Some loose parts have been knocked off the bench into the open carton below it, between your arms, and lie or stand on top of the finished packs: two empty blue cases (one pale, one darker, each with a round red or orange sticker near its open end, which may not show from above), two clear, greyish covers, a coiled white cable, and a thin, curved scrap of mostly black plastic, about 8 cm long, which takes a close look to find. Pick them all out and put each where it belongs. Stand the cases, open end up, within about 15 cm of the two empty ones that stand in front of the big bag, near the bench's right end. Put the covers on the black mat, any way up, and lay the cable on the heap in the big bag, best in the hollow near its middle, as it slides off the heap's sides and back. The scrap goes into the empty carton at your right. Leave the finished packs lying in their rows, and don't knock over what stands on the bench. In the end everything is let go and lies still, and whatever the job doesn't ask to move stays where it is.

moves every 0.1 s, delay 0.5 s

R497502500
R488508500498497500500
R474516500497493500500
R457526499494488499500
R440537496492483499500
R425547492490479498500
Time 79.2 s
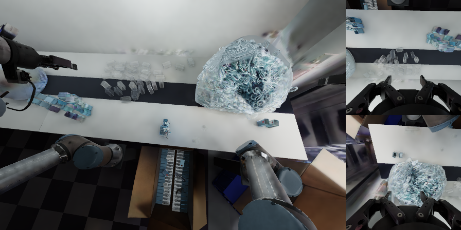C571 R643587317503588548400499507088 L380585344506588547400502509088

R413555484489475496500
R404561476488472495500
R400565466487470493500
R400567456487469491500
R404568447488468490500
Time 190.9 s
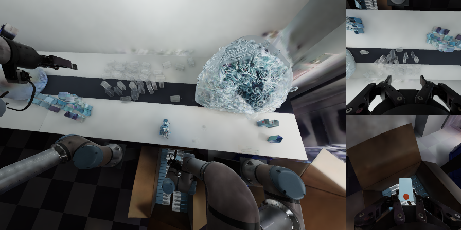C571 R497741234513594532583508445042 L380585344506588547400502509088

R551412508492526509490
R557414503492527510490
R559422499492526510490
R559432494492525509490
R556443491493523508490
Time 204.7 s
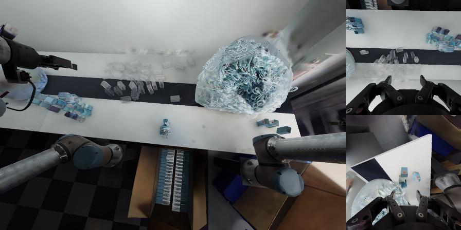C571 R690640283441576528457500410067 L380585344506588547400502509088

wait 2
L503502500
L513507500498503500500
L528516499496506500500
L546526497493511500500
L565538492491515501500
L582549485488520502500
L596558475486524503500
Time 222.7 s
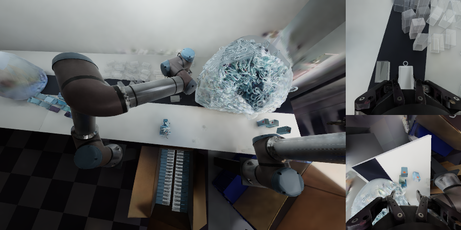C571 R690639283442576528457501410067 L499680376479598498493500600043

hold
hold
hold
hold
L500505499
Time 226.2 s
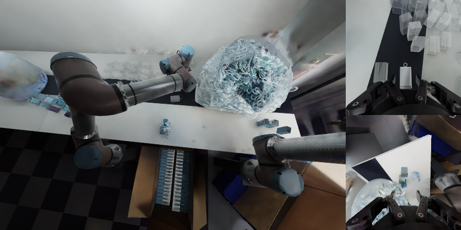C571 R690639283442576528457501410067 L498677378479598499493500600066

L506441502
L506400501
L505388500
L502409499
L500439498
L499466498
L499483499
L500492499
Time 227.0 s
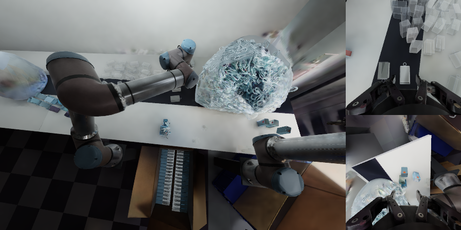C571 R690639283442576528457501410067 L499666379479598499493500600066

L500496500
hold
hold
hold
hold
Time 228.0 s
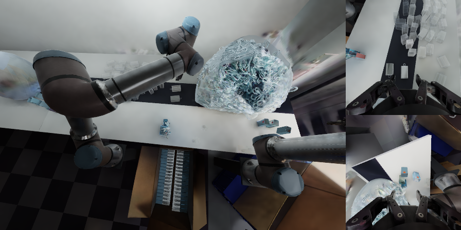C571 R690639283442576528457501410067 L500647378479598499493500600066

hold
hold
hold
hold
hold
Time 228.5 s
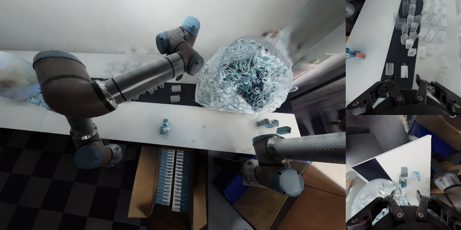C571 R690639283442576528457501410067 L500647378480598499493500600066

hold
hold
hold
hold
hold
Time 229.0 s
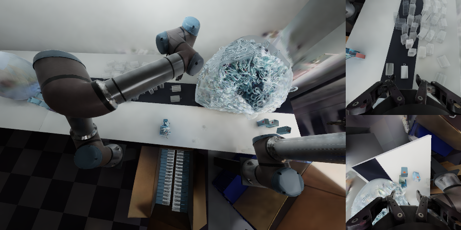C571 R690639283442576528457501410067 L500647378479598499493500600066

done
